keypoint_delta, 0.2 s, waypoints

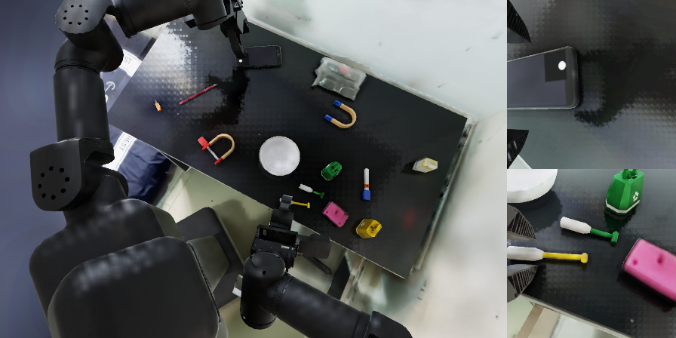R 100 788 66, 24 79 56, -8 59 -80, 27. L -22 758 585, 34 94 -1, 3 0 100, 89. Camera 808, 0 98 21, 100 0 0

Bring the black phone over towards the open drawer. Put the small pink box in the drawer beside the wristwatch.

R496468490501498503500503495 L500500500500500504500500495
